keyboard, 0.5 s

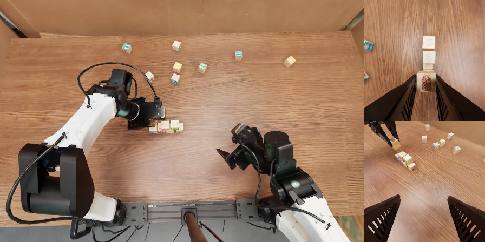R 160 667 157, -52 64 56, 73 0 68, 94. L -106 697 241, 46 89 4, 6 1 -100, 30. Camera 790, 0 95 32, 100 0 0

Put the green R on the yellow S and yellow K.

L> d1 x11
